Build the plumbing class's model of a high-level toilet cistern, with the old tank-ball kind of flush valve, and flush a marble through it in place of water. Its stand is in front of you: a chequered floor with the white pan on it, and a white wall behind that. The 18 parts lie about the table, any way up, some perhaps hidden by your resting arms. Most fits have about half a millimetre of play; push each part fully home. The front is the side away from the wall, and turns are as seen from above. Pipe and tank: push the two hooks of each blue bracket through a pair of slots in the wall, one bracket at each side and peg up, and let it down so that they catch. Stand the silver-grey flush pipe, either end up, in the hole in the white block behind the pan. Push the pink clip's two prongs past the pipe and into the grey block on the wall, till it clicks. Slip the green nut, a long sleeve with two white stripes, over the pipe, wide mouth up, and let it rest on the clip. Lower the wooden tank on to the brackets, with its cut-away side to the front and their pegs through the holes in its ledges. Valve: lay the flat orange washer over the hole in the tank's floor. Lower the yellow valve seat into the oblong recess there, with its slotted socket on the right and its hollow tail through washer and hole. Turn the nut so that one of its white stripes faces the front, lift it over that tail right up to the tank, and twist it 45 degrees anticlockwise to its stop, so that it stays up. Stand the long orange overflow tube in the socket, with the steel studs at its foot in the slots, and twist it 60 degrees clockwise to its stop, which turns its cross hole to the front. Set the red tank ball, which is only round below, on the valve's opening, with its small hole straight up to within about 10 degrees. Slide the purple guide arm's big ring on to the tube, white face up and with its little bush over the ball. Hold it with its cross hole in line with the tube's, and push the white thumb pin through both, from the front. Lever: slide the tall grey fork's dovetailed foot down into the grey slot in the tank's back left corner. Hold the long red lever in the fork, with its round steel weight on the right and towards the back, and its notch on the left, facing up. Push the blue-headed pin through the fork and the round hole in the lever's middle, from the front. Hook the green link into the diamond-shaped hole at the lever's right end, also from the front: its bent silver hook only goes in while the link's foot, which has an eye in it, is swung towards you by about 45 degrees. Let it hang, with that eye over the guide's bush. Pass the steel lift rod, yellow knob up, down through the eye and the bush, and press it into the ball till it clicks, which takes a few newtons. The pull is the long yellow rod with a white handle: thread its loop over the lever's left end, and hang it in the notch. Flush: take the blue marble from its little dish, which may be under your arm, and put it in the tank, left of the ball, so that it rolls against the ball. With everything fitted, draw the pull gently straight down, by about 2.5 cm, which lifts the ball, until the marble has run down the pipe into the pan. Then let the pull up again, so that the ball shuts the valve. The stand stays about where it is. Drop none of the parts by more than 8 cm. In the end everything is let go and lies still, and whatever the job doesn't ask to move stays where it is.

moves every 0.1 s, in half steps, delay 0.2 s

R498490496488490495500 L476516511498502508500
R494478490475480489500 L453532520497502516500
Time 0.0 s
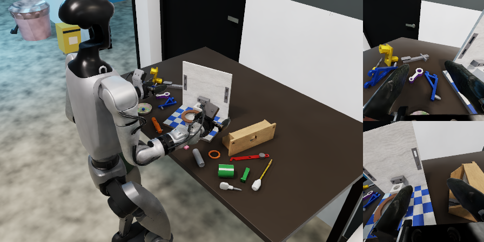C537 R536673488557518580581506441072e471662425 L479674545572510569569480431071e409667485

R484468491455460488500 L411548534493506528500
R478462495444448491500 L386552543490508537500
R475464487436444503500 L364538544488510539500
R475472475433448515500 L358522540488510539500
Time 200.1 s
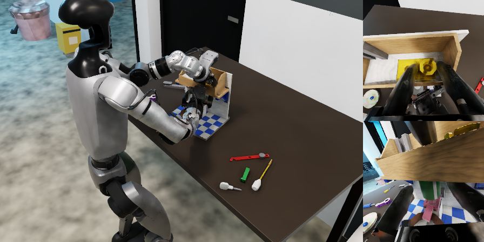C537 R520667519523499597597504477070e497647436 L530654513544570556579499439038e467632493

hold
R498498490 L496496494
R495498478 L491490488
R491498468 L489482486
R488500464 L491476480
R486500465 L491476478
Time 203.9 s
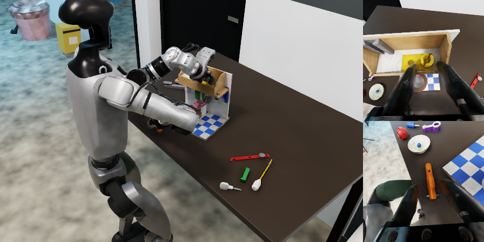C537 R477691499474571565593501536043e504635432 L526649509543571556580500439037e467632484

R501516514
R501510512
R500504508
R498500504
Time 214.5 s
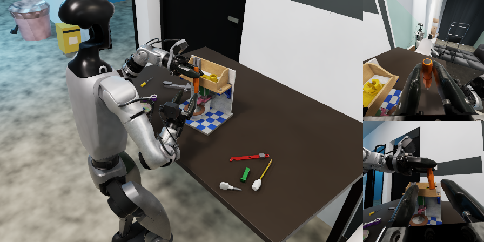C537 R508645483540447575583486446047e485651413 L520631491585512449451483414016e447650516

L558456585506418510490
L540488580507418520490
L529508577509418526490
L511530564513422529490
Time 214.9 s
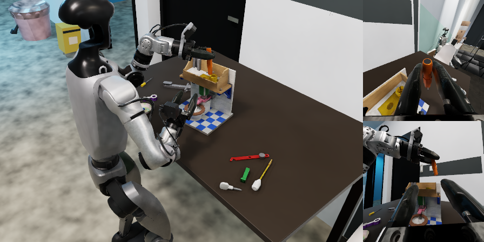C537 R508645483541447574583486445047e485651413 L531619502598514489491487401016e459642509

L498538554517424531490
L488538537521438529490
L483532525523450525490
L487532515517472515490
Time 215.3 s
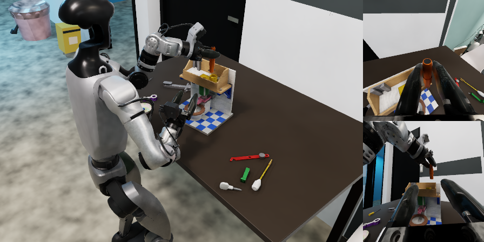C537 R508645483541447574583486445047e485651413 L533623511589530534536495407016e465638497

L494534506510488506490
L498520500506496500490
L500498498508498498490
L500488496506500496490
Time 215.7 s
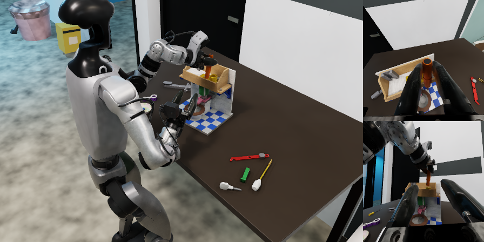C537 R508645483541447574583487445047e485651413 L531631514579537549551505414016e465639492

L502490496506500498490
L502490496
L502492496
L500492496
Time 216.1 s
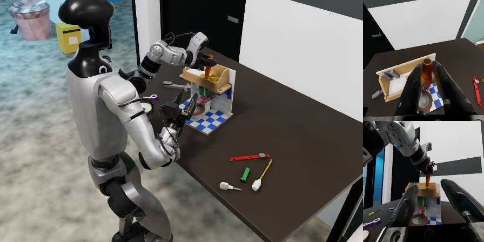C537 R508645483541447574583487445047e485651413 L531632514578536550552506415016e464640493

L500494498e500500510
L500496500e500500510
L504498492
L502502496
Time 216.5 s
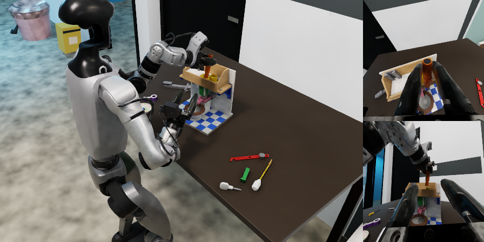C537 R508645483541447574583487445047e485651413 L530630514578534552553508416016e464640493

hold
hold
hold
hold
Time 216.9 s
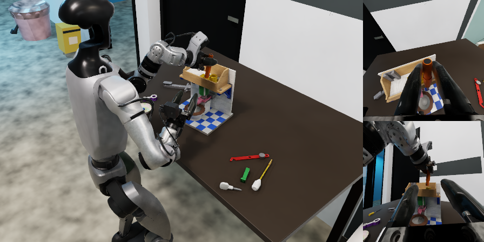C537 R508645483541447574583487445047e485651413 L531630514579534552552508415016e464640494

L502500506500502498490
L506500510500506496490
L508502510498506494490
L508504510498506494490
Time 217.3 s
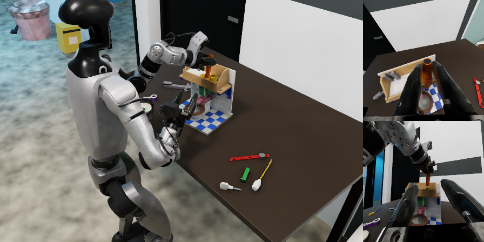C537 R508645483541447574583487445047e485651413 L531630514579534551552507415016e464640494

L508506510498506494490
L508504508498508496490
L506504510498506496490
L509506512498506496490
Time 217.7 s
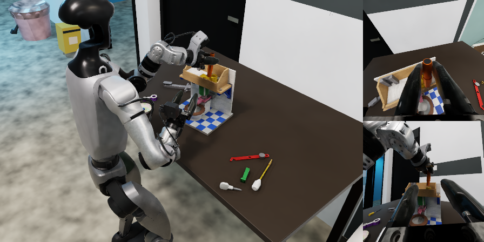C537 R508645483541447574583487445047e485651413 L533630516582531548549505413016e463641498

L508506510498506496490
L508506510498506496490
L507508512498506496490
L507506512498506496490
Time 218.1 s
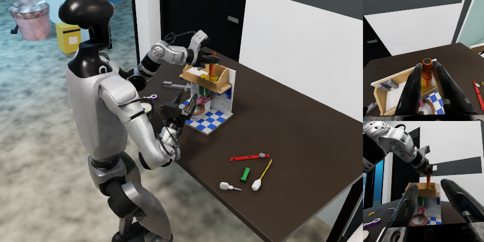C537 R508645483541447574583487445047e485651413 L534630518585529545546504411016e463641501

L507506512498506494490
L509506512496506494490
L507506512496506496490
L504502508
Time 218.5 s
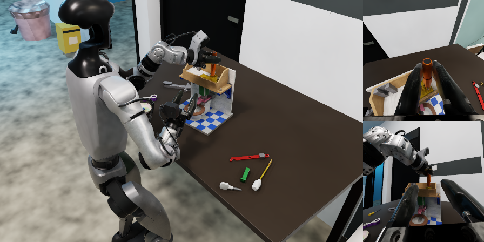C537 R508645483541447574583487445047e485651413 L535631519587526541542502409016e462642503

L502502504
hold
hold
hold
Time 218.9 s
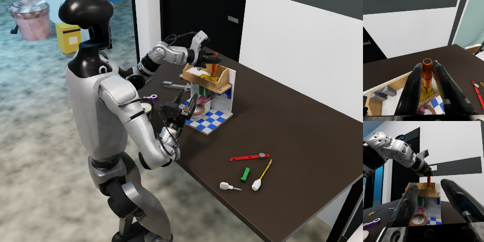C537 R508645483541447574583487445047e485651413 L536632520588526539540501408016e461642505

L498498504
hold
hold
hold
hold
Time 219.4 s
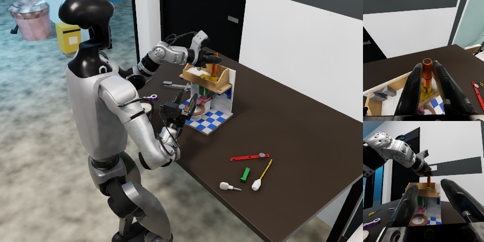C537 R508645483541447574583487445047e485651413 L536632520588526539540501408016e461642505

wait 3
L500502502502496498490
L498504504504492498490
L498502504504492498490
L498500504504494498490
hold
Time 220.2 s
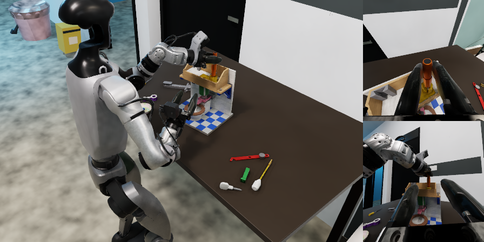C537 R508645483541447574583487445047e485651413 L536632521588525541542501409016e461643505

hold
hold
hold
L502500498500498502490
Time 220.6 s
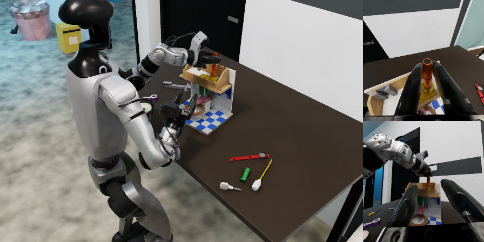C537 R508645483541447574583487445047e485651413 L536632521587524542543501410016e460643504

L504502498500496504490
L502506498
L500510502
L500512502
